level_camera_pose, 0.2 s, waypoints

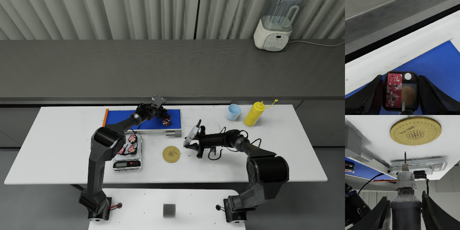R 70 804 396, -84 52 17, -19 0 -98, 33. L -60 862 627, 30 75 59, 87 4 -49, 36. Camera 933, 0 82 57, 100 0 0
R517701349416552517481500402033 L485715407530575559587504451036

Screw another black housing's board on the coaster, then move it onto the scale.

R517701349416552517481500402008 L484713407530574560587504451025
